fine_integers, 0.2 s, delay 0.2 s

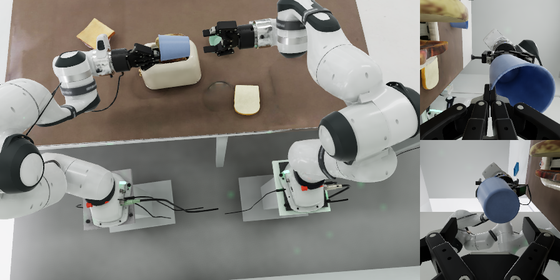R 387 -33 305, -7 100 1, -1 1 -100, 88. L 381 106 257, 8 -100 -2, 3 -2 100, 4. Camera -178 -26 1145, 27 -1 -96, -7 -100 -1
38697,-3287,30518,-15622,-511,602,8753,38097,10614,25650,15886,858,379,350

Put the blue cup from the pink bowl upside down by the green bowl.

38701,-3285,30524,-15617,-516,601,8737,38149,9609,26427,14796,642,568,47
